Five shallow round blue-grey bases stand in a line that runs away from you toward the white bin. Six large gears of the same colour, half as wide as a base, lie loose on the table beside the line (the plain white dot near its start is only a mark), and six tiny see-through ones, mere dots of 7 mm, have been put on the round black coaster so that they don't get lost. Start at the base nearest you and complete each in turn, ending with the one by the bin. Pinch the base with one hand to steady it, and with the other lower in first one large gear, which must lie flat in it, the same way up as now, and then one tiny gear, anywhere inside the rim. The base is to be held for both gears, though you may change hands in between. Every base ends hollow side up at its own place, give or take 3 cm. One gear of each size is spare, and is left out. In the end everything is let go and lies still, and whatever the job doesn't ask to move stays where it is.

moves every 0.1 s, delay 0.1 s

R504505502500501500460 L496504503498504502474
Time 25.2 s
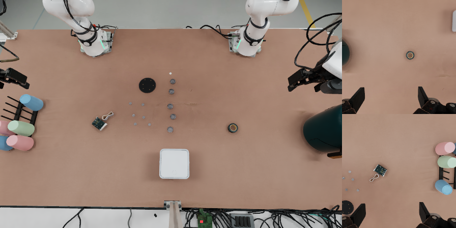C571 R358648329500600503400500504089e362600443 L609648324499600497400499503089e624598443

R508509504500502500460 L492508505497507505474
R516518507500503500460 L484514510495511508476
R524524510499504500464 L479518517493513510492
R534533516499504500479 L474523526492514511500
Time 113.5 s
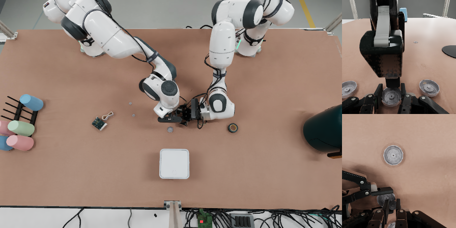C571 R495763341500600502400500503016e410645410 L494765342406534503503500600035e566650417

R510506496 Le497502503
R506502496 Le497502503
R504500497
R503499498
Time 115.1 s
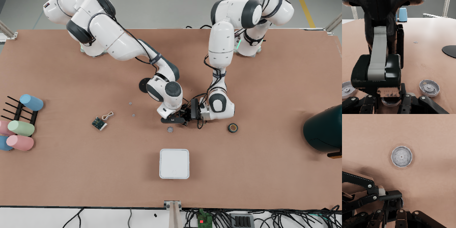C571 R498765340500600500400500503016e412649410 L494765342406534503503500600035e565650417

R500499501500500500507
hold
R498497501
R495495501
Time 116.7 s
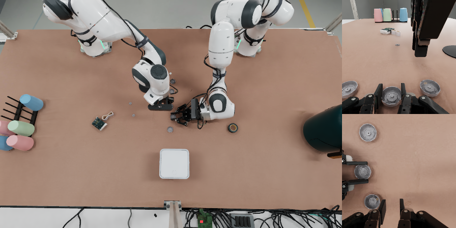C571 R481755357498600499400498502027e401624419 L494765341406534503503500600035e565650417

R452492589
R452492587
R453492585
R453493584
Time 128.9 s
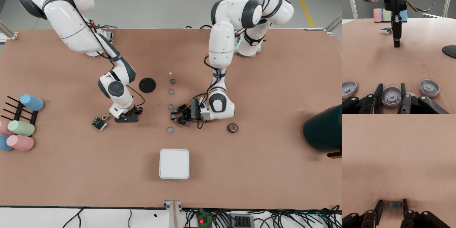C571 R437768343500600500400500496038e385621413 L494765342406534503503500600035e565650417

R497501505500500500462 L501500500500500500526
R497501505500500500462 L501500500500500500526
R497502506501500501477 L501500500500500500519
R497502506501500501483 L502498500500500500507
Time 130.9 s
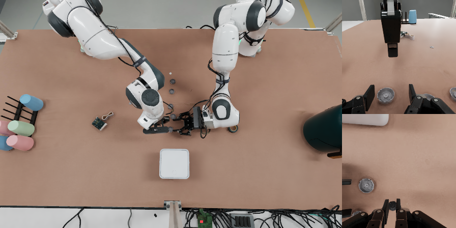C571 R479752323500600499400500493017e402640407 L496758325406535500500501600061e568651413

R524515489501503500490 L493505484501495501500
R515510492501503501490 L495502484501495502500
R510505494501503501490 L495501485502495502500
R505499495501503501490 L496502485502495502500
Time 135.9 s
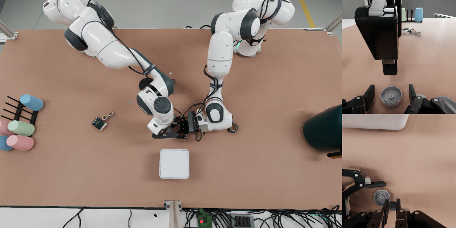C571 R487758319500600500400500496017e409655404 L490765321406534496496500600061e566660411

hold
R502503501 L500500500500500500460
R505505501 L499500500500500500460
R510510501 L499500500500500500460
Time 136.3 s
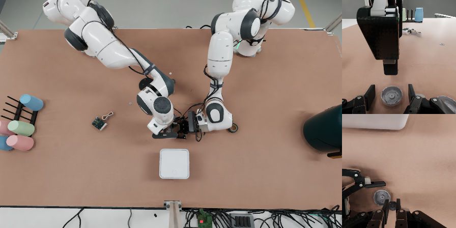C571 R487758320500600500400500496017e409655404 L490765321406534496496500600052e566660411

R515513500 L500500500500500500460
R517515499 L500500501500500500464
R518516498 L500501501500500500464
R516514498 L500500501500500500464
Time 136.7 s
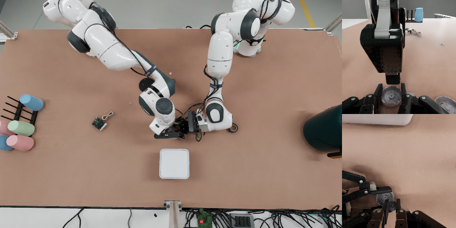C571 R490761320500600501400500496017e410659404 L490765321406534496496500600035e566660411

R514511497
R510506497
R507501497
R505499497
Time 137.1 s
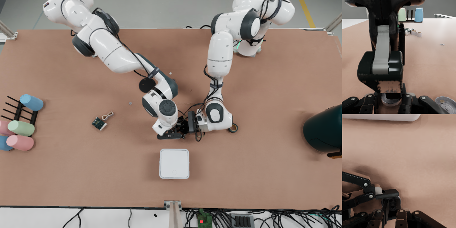C571 R493765320500600501400500496017e412664404 L490765321406534496496500600035e566660411

R504499498
R503499499
R503499500
R503500500
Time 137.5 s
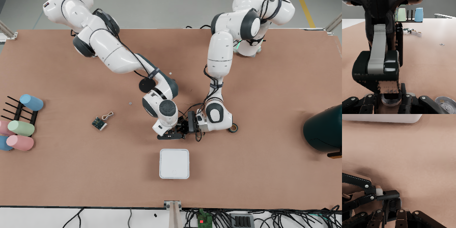C571 R493765320500600501400500496017e412665404 L490765321406534496496500600035e566660411

R503500500
R503499500
R503499500
R503499500
R503499500
R503499500
R503499500
R502500499
hold
R499501498
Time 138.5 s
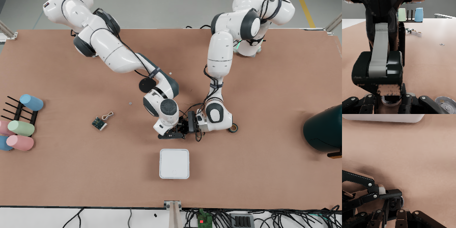C571 R494764320500600500400500496017e413665404 L490765321406534496496500600035e566660411

R498502498
R498502497
R498502497
R498501498
R499501498
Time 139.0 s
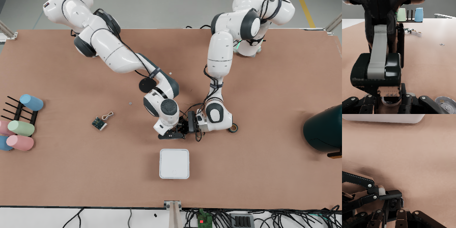C571 R494765320500600500400500496017e413666404 L490765321406534496496500600035e566660411

hold
hold
hold
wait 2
R499500500500500500514
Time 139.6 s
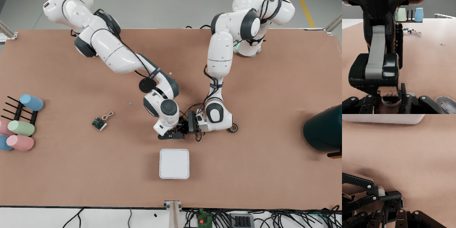C571 R494765320500600500400500496017e413666404 L490765321406534496496500600035e566660411

R500500500500500500507
R500500500500500500507
hold
R498498501
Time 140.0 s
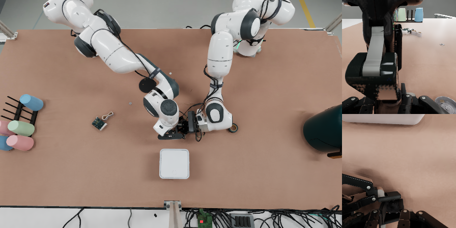C571 R494765319499600500400499497025e413666404 L490765321406534496496500600035e566660411

R496496501
R492492500
R488488500
R483482501
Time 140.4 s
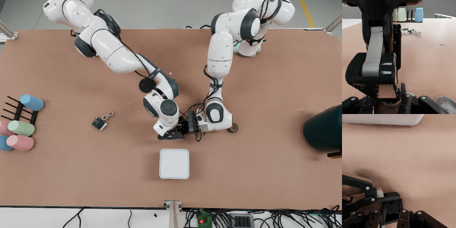C571 R493765319499600500400499497023e413666404 L490765321406534496496500600035e566660411

R478477502
R469470508
R461465512
R455468532
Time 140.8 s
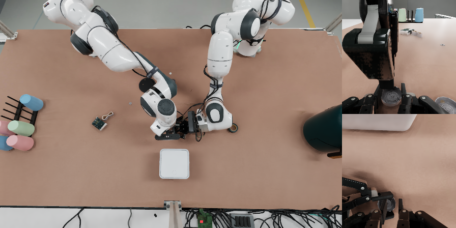C571 R489760318499600499400499498023e411660404 L490765321406534496496500600035e566660411

R450474553
R451483574502498499500
R451489588503498499500
R452492594
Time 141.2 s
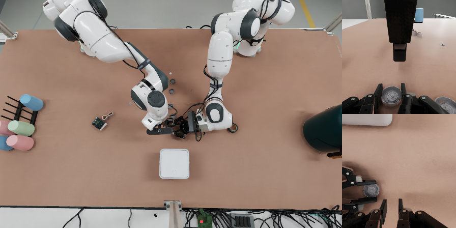C571 R480755325499600498400499497023e404641408 L490765321406534496496500600035e566660411

R452493595
R452493593
R452493590
R452492588501502498500
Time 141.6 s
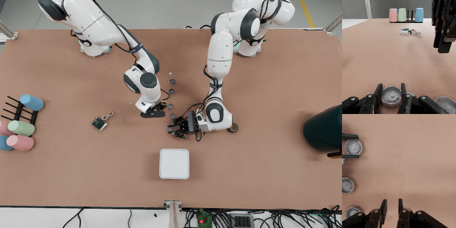C571 R469755351498600500400498494023e397623418 L490765321406534496496500600035e566660411

R452492587501502498500
R453492586500502497500
R453492585500502497500
R452493584500502498500
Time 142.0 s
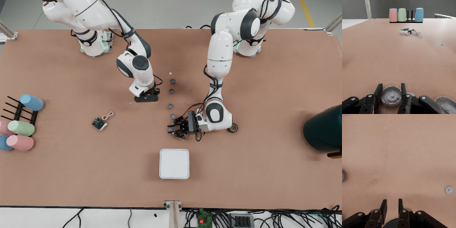C571 R460755372498600501400498494023e391612429 L490765321406534496496500600035e566660411

R452494583499503498500
R457503572499503498500
R463511562498503498500
R473518541499502498500
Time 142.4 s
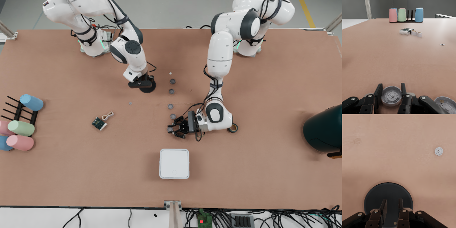C571 R453757391498600501400498494023e387606438 L490765321406534496496500600035e566660411

R483522523
R490519510
R495518502
R496517501
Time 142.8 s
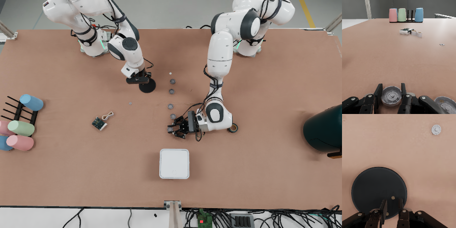C571 R449762398499600501400499495023e387606439 L490765321406534496496500600035e566660411

R497515501
R498511502
R499508502
R498506502
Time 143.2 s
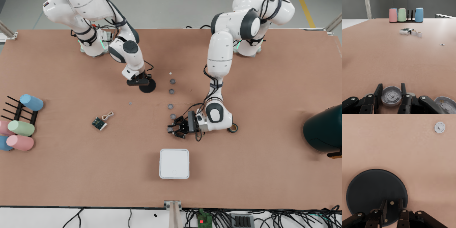C571 R449766397499600502400499495023e389608436 L490765321406534496496500600035e566660411

R497504502
R496503502
R496503503
R496503503
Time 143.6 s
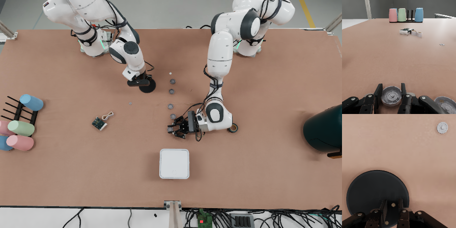C571 R450767397499600501400499495023e390608435 L490765321406534496496500600035e566660411

R495502504
R495502505
R495502505
R495502505
R495502505
R495502505
R495502505
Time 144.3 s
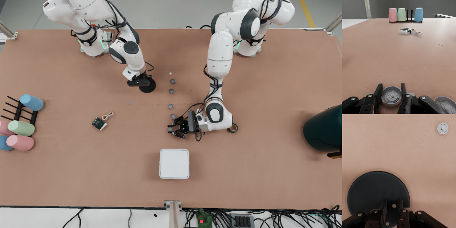C571 R450767396500600501400500496023e390608435 L490765321406534496496500600035e566660411

R494502505
R494502505
R494502505
R494502505500501500476
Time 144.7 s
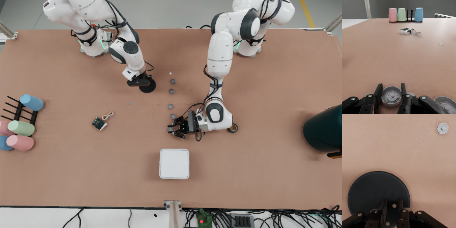C571 R450767396500600501400500496023e390608435 L490765321406534496496500600035e566660411

R494503505500501500476
R494503505500500500477
R494503505500500501491
R494503505500500501495
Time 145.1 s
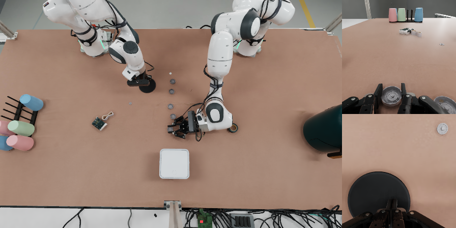C571 R450767396500600500400500496005e390608435 L490765321406534496496500600035e566660411

R494503505500500501495
R494495505500500500495
R494488505
R497473499
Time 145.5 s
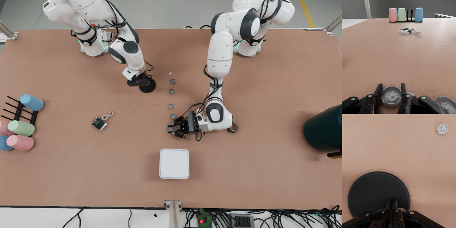C571 R450767396500600500400500496005e390608435 L490765321406534496496500600035e566660411

R500459492
R509456470
R516458450
R523469435
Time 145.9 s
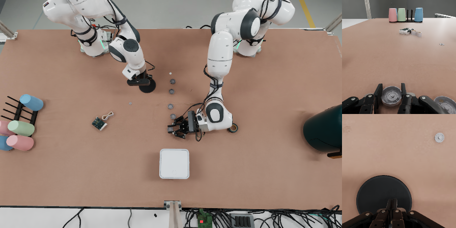C571 R452760392500600499400500497005e388607437 L490765321406534496496500600035e566660411

R528481429
R531493426504499500495
R534501425504499500495
R536505424504498500495
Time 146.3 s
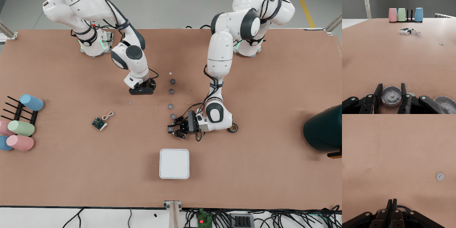C571 R459752371500600497400500498005e389610432 L490765321406534496496500600035e566660411

R537505424504498500495
R537502423504497500495
R537500422503497500495
R537499421503497500495
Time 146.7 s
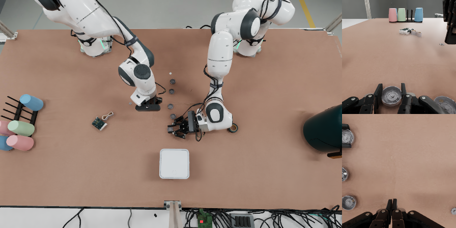C571 R468753349500600498400500499005e395621420 L490765321406534496496500600035e566660411

R538499421503497500495
R541505428502497500495
R544512434502497500495
R542520455502497500495
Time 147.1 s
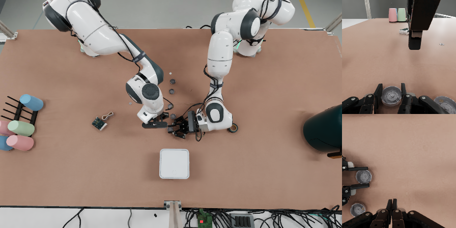C571 R477753328499600499400499499005e402636409 L490765321406534496496500600035e566660411

R539526474502497499495
R530524488501497499495
R521517495501497499495
R513508497501497500495
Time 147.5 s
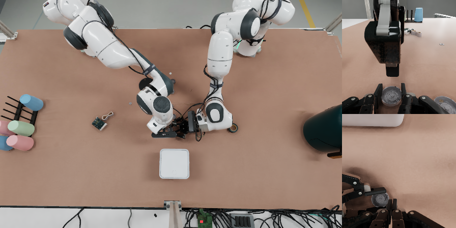C571 R488761320500600499400500498005e409655404 L490765321406534496496500600035e566660411

R509501498
R507498498
R506498499
R504499499
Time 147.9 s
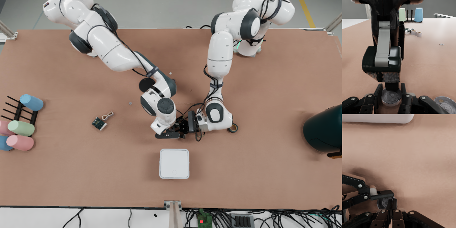C571 R491765320500600499400500498005e411660404 L490765321406534496496500600035e566660411

R503500499
R502499499
R502500499
hold
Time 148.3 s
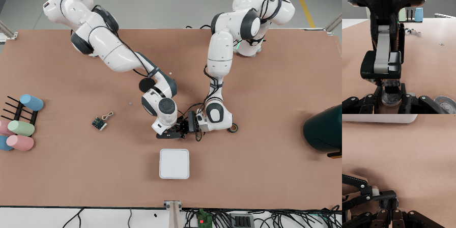C571 R492765320500600499400500497005e412662404 L490765321406534496496500600035e566660411

hold
hold
hold
R501499500502499500514
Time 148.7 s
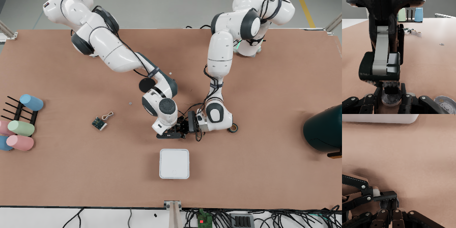C571 R492765320499600499400499497005e412663404 L490765321406534496496500600035e566660411

R501499500502499500508
R501499500501499499508
hold
R497497501
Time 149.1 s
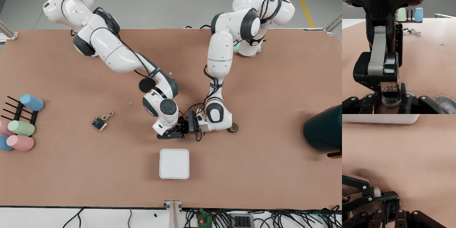C571 R492765320499600499400499498014e413664404 L490765321406534496496500600035e566660411

R494495501
R490491501
R485486500
R479480500
R475474501
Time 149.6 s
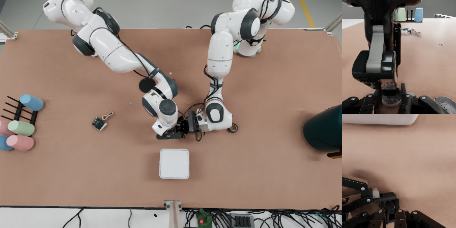C571 R491765319499600499400499498013e412663404 L490765321406534496496500600035e566660411

R467463503
R461454504
R456446505501498499540 L501503500
R454443508502498499540 L501503500
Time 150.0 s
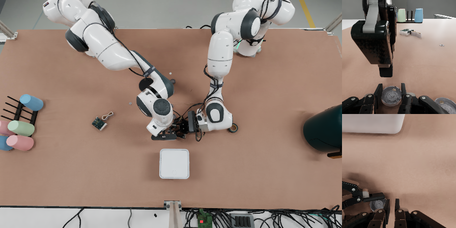C571 R485758317498600499400498498013e408655404 L490765321406534496496500600035e566660411

R461451512502498498540 L501503500500500499528
R469461516502499498528 L501503500500500499528
R481475519503499498516 L501503500500500499528
R490486519503499497500 L501503500500500499520
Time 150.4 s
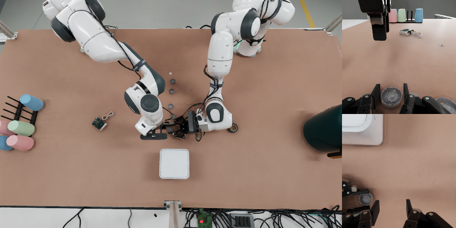C571 R474745315497600498400497498051e402643405 L490765321406534496496500600049e566660411

R496492517503499497500 L503498500500500499508
R498495515503499497500 L505492500
R498494513503499496500 L512482500
R498493512502499496500 L518471501
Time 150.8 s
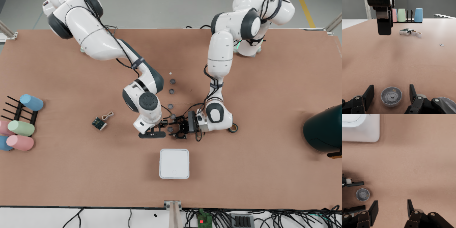C571 R473744316496600498400496497053e401640406 L490764321406534497496500600063e567659411

R499492511502499496500 L527466503
R499492511502499496500 L534466505
R499491510502499496500 L532473507
R499491510502499496500 L527479508
